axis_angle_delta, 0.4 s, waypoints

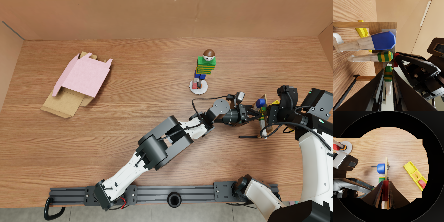R 288 -366 144, 57 -3 -82, -4 -100 0, 16. L 271 -327 117, -4 -100 0, 1 0 100, 19. Camera 55 32 784, 35 -1 -94, -3 -100 0

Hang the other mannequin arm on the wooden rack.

right position: 0.0 0.1 -0.1; rotation: -0.19 0.84 0.51 0.6; gripper: 0.0
left position: -0.3 -0.5 -0.1; rotation: -0.44 -0.42 -0.79 0.8; gripper: 0.8
